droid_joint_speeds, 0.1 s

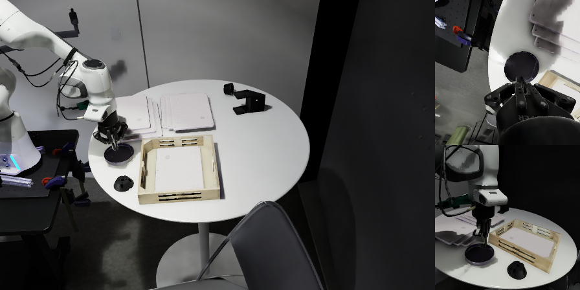R joints 5 -8 -18 -146 -4 141 49, 439 -105 70, 3 -2 -100, 86 52 2, 7. Camera 828 -1202 1006, 0 76 -65, 100 0 0

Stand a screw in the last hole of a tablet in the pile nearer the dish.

[0.00, 0.03, 0.00, 0.00, 0.01, 0.02, -0.02, 0.92]
